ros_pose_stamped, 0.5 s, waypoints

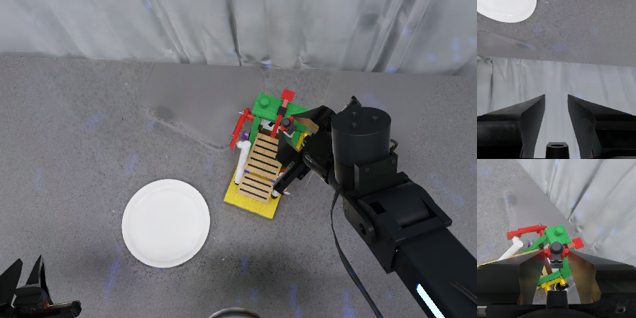R 456 -87 252, 70 35 -63, 65 -68 34, 28. L 246 282 281, 80 11 -59, -13 99 1, 27. Camera 235 0 768, 31 -1 -95, -2 -100 0
right_pose: {position: {x: 0.4563, y: -0.0869, z: 0.2516}, orientation: {x: -0.807, y: -0.402, z: -0.432, w: 0.002}}
right_gripper: {position: 0.0281}
left_pose: {position: {x: 0.2464, y: 0.2820, z: 0.2812}, orientation: {x: -0.054, y: 0.889, z: 0.035, w: 0.454}}
left_gripper: {position: 0.0266}

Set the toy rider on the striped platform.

right_pose: {position: {x: 0.4376, y: -0.0588, z: 0.1690}, orientation: {x: -0.875, y: -0.299, z: -0.360, w: 0.121}}
right_gripper: {position: 0.0000}
left_pose: {position: {x: 0.2464, y: 0.2823, z: 0.2809}, orientation: {x: -0.055, y: 0.889, z: 0.034, w: 0.454}}
